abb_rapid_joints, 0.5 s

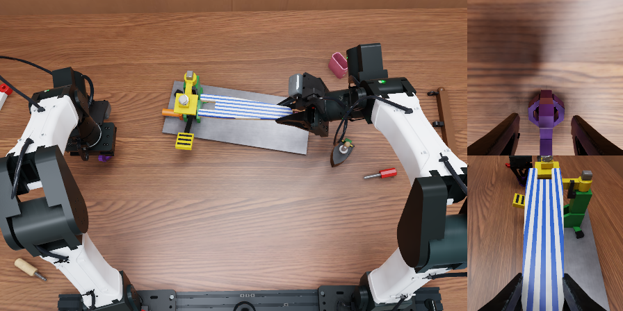R joints 5 104 76 -42 -58 -69, 373 -79 168, 11 86 -50, 99 -12 2, 30. L joints 13 114 77 -53 -1 13, 350 332 29, 0 0 -100, -1 -100 0, 41. Camera 27 32 912, 33 -1 -95, -2 -100 0
T_ROB_R: MoveAbsJ [4.9,103.9,75.7,-42.1,-58.3,-68.7], vmax, fine, tool0;
T_ROB_R: g_MoveTo 30.1;
T_ROB_L: MoveAbsJ [12.5,114.2,76.9,-52.5,-0.6,13.4], vmax, fine, tool0;
T_ROB_L: g_MoveTo 41.4;

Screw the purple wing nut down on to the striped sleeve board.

T_ROB_R: g_MoveTo 0.0;
T_ROB_L: MoveAbsJ [12.5,114.2,76.8,-52.3,-0.7,13.4], vmax, fine, tool0;
T_ROB_L: g_MoveTo 0.0;
